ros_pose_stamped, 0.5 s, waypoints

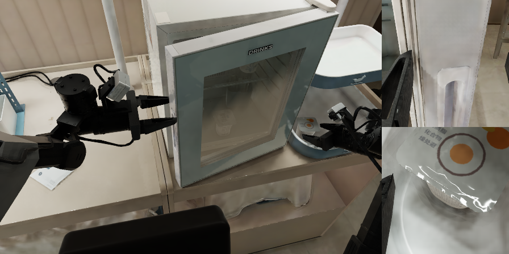R 446 -524 62, 81 30 -50, 35 -94 0, 78. L 370 -59 320, 3 -100 -4, -100 -3 0, 55. Camera -50 -19 731, 66 -14 -74, -20 -98 0
right_pose: {position: {x: 0.4458, y: -0.5240, z: 0.0618}, orientation: {x: -0.851, y: -0.156, z: -0.494, w: 0.088}}
right_gripper: {position: 0.0776}
left_pose: {position: {x: 0.3700, y: -0.0594, z: 0.3201}, orientation: {x: 0.517, y: -0.501, z: 0.497, w: 0.484}}
left_gripper: {position: 0.0550}

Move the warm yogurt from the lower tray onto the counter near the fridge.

right_pose: {position: {x: 0.4694, y: -0.5164, z: 0.0425}, orientation: {x: -0.852, y: -0.154, z: -0.493, w: 0.089}}
right_gripper: {position: 0.0667}
left_pose: {position: {x: 0.3661, y: -0.0634, z: 0.3197}, orientation: {x: 0.515, y: -0.504, z: 0.496, w: 0.485}}
left_gripper: {position: 0.0549}
